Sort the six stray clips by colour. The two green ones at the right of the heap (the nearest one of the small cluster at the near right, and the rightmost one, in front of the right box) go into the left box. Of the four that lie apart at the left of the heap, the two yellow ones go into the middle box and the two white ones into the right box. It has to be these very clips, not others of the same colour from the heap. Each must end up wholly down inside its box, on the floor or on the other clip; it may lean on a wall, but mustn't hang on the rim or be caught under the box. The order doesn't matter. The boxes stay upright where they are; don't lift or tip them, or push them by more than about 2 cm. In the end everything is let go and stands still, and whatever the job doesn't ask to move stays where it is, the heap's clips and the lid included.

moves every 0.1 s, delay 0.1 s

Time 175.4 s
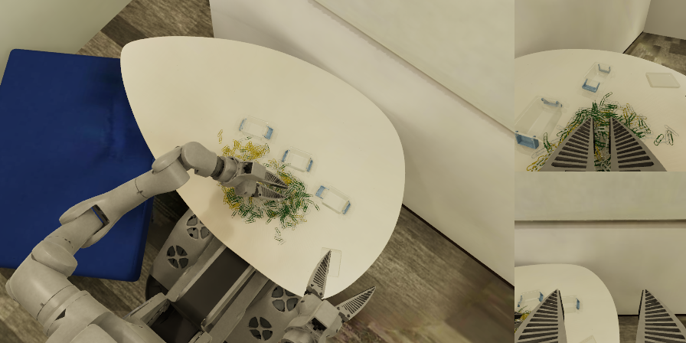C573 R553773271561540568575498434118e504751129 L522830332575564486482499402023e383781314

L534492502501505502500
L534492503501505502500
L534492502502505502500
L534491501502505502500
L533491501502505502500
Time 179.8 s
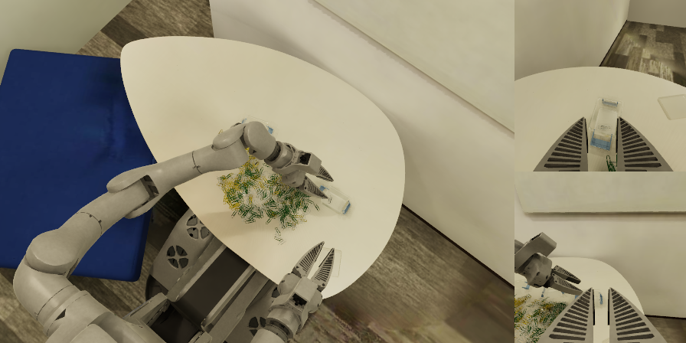C573 R539781288551541575583498445020e523744142 L547824334567571478468500405047e414764327

hold
hold
hold
L496501502500498500500
L493501505499497499500
L483501512499492498473
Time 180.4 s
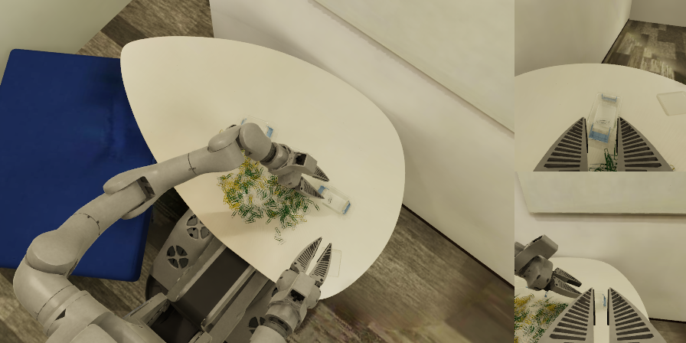C573 R539781288551542575583498445020e525743144 L545824336569570480472500404039e407769325

L474501516499488498473
L464505519499485497490
L458506522499482497500
L454509521498481497500
L454509522499480497500
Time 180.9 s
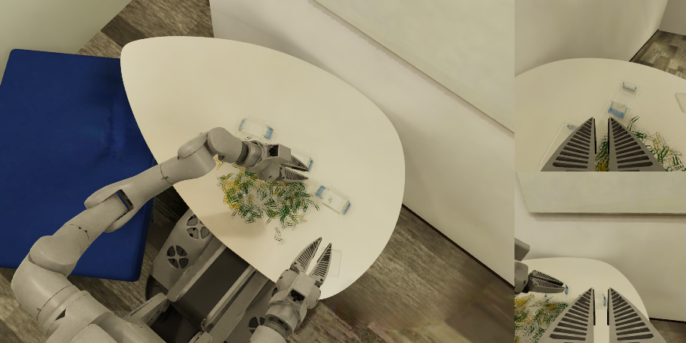C573 R539782288551542575583498445020e525743144 L529823348576565499499500400019e393779316

L453510523500479496500
L452510523500479496500
L449513525500477496500
L447513527500476495500
L445514528501475495500
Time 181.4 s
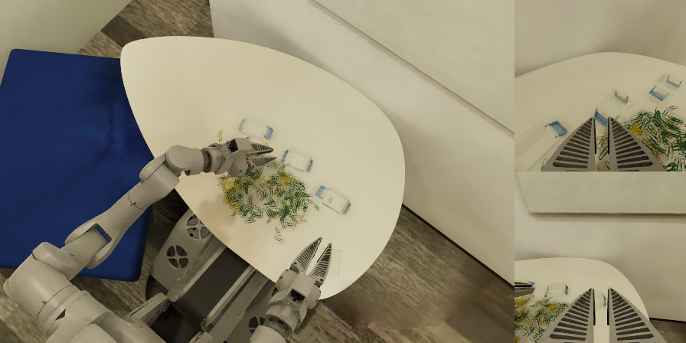C573 R539782288551542575583498445020e525743144 L502826367573558536543501410019e380793290

L444514530502474495500
L444515530502474495500
L445516531502474495500
L451517528502476496500
L457519524502479497500
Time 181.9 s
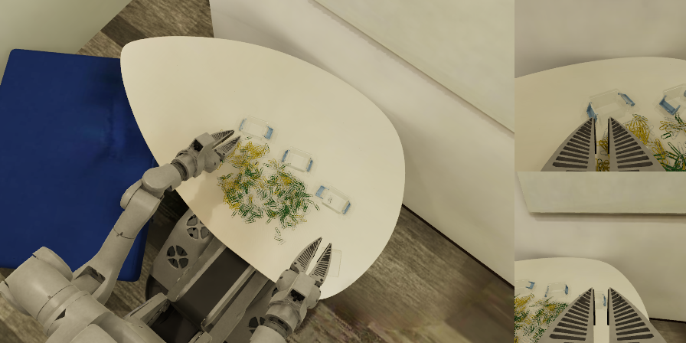C573 R539782288551542575583498445020e525743144 L477832383556550566576500435019e378798266

L471516516501486498500
L483513509501492499500
L492507505501496500500e496500499
L496504502e494500503
hold
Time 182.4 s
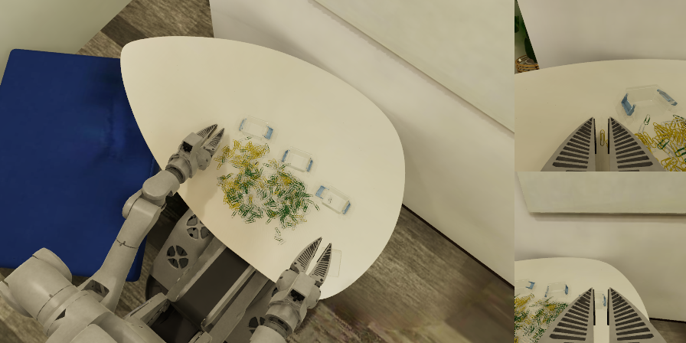C573 R539782288551542575583498445020e525743144 L469836389547548575585500447019e380798258

L501502499
L501502499
hold
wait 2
L501504499
L500509499500499500500
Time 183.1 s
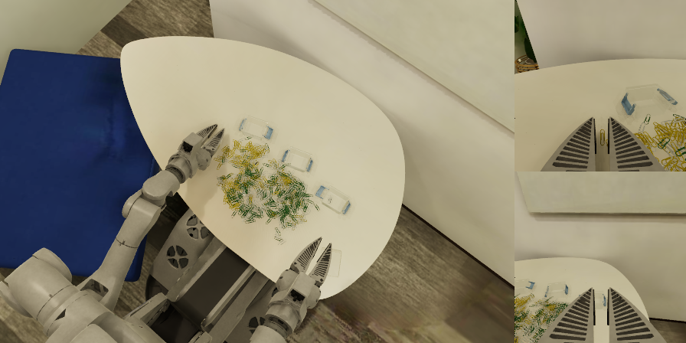C573 R539782288551542575583498445020e525743144 L469837388547548574585500447019e380798258

L500511499
L501511498500498500500
L501507499e491499505
L500504500e488499508
L496504502
